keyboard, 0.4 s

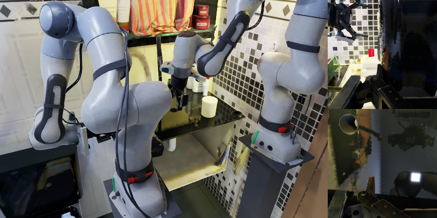R 53 540 961, -11 98 14, 43 17 -88, 88. L -209 596 879, 90 5 43, -4 100 -5, 64. Camera 836, 0 51 86, 100 0 0

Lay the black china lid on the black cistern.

L> w1 x39
